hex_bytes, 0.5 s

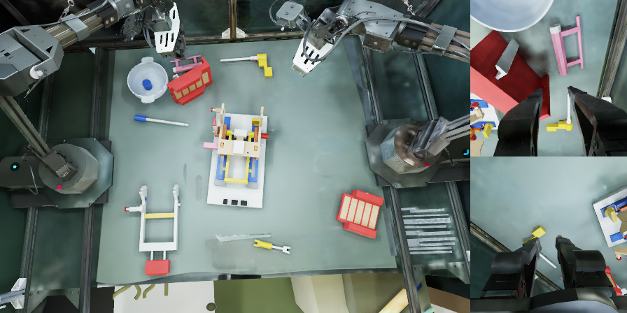R 165 688 429, -21 97 13, -57 -1 -82, 16. L -155 751 510, 15 99 -4, -1 4 100, 29. Camera 861, -1 97 26, 100 1 0

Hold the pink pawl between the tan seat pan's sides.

800800800800800800BEB88E86B93C8148216C184B
